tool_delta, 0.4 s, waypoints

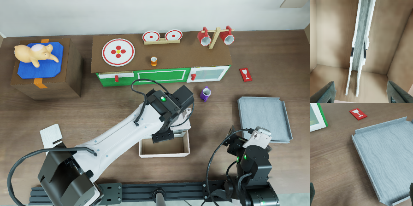R 330 672 131, 33 50 80, 92 3 -39, 94. L 18 653 143, -1 100 0, 22 1 -98, 53. Camera 791, 0 94 35, 100 0 0

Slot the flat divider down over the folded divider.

R500500500 L421490472502504451509
